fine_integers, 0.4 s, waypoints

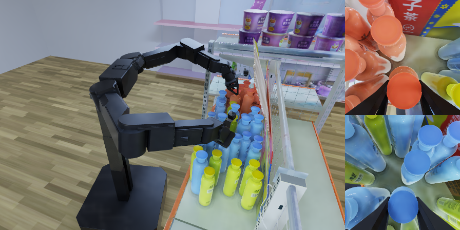R 648 -267 175, 38 48 -79, 79 -62 0, 38. L 747 157 202, 52 -5 -85, -9 -100 0, 43. Base. Camera 502 -959 770, -10 82 -56, 99 12 0
64760,-26668,17499,-24580,-11956,-8364,3846,74722,15745,20233,29952,-1427,8516,4255,0,0,0

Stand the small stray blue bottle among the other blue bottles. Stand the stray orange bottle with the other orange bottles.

64591,-26566,17134,-24567,-11957,-8294,5371,74477,15706,19508,30015,-1432,8276,5779,-1,0,-4
